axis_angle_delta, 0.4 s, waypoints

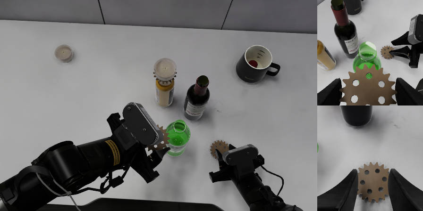R 266 -173 58, 71 30 -64, 38 -92 -1, 33. L 238 17 274, 42 -56 -72, -79 -61 1, 60. Camera 96 -1 865, 34 2 -94, 7 -100 0

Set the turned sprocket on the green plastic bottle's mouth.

right position: -0.2 -0.1 -0.2; rotation: -0.14 0.92 -0.37 0.9; gripper: 3.4
left position: 0.2 0.1 0.6; rotation: -0.46 -0.89 0.00 1.3; gripper: 1.9
